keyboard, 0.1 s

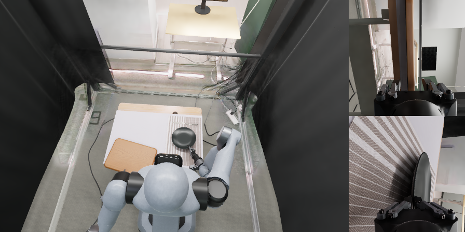R 147 1381 478, -36 47 81, -19 -88 43, 7. L -348 1408 278, 28 1 96, 0 -100 1, 47. Camera 1417, 2 88 48, 100 -3 0

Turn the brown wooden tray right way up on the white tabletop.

R> f4 w1 x7 L> w1 x33
